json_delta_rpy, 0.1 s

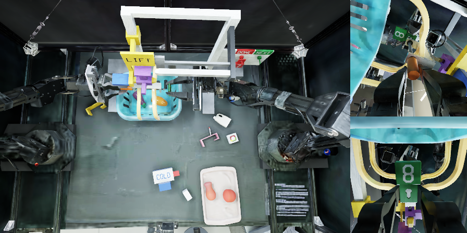R 193 -13 210, 1 100 -9, -100 1 0, 24. L 196 152 207, -1 -100 -1, 40 -2 92, 16. Camera 1 -1 899, 14 -3 -99, 0 -100 3

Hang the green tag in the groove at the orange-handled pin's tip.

{"right": {"position": {"x": -0.6, "y": 1.9, "z": 0.2}, "grip": 0.00}, "left": {"grip": 0.00}}
